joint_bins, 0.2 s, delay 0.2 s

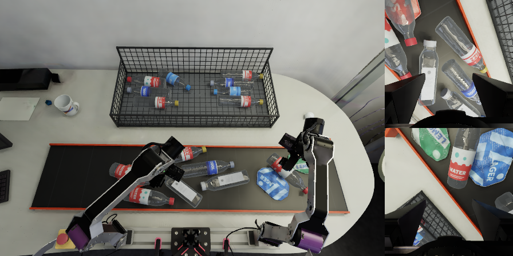R joints -17 87 83 -69 0 -68, 307 -390 222, 27 -9 -96, -75 60 -26, 80. L joints -43 89 86 -73 -7 78, 246 89 228, 27 -9 -96, 83 -48 28, 75. Camera 2 2 1048, 45 0 -90, 1 -100 1

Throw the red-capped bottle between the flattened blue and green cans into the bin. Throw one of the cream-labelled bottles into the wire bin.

119 137 122 131 127 127 229 122 136 121 132 134 128 218
